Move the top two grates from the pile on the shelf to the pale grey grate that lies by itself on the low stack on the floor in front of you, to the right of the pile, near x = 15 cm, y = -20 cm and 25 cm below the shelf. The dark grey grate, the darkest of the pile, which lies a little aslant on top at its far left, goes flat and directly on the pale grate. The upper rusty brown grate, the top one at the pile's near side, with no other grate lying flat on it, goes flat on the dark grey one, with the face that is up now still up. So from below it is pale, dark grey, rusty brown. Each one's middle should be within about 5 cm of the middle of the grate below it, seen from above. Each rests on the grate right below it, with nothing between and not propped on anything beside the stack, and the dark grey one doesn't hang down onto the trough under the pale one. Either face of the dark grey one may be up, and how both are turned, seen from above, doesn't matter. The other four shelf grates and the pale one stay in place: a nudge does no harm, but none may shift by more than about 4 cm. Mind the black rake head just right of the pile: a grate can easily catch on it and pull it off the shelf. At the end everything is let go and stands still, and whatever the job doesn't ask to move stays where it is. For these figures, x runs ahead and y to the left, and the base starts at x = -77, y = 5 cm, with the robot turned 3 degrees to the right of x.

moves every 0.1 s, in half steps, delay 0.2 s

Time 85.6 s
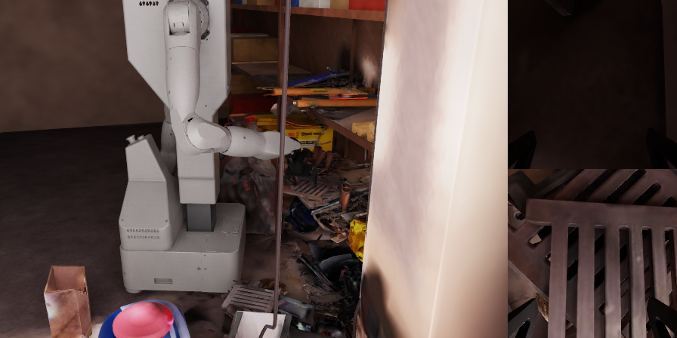C520 R553685701534586538585489448090e448610621 L412768819549587499496501400089e403614803 E482571

L493504498
L500504496e492500501
L499504496e491498503
L501504497e490498502
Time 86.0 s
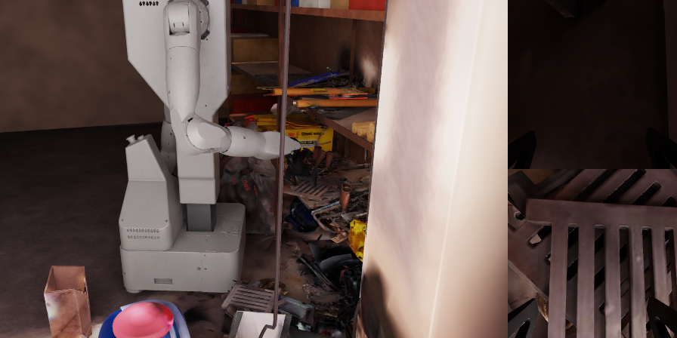C520 R553685701534586538585489448090e448610621 L410768819548587498496500400089e403614803 E482571

L504504500e490498502
L504502499e490498502
L501502497e488498502
hold
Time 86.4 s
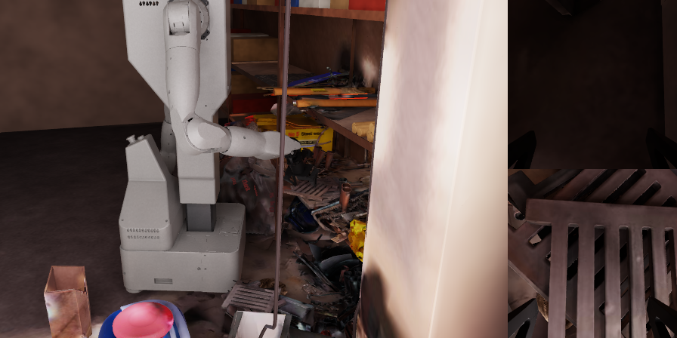C520 R553685701534586538585489448090e448610621 L411768818548588498496500400089e403614802 E482571

L495504498
L497504497
L499504496e491498503
Le491498503
